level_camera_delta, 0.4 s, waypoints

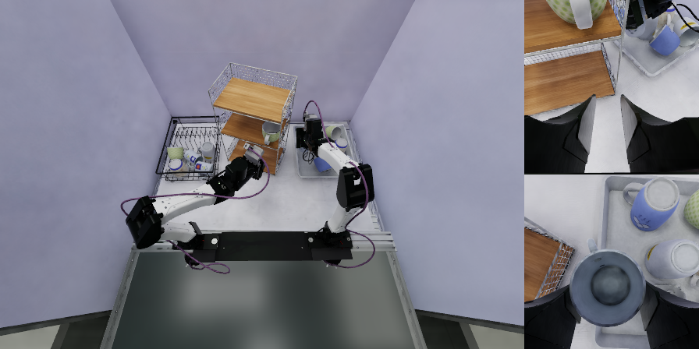R 217 800 659, -3 61 79, 100 -4 7, 63. L -9 709 466, 56 22 80, 82 1 -58, 30. Camera 956, -1 87 50, 100 1 0

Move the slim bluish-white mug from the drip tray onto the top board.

R478475451501470502459 L512492455506529494520
